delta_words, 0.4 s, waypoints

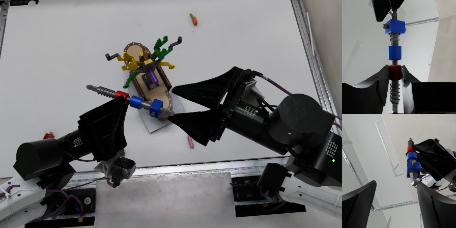R 9 418 167, -87 6 49, -14 92 -36, 67. L -97 453 183, 87 -43 24, 24 79 56, 21. Camera 804, -1 94 33, 100 1 0

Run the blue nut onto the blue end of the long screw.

R down 8 away 1 tipnear 1 tipright 2 close 1 L left 11 up 4 away 9 tipnear 1 ccw 4 tipright 2 close 21
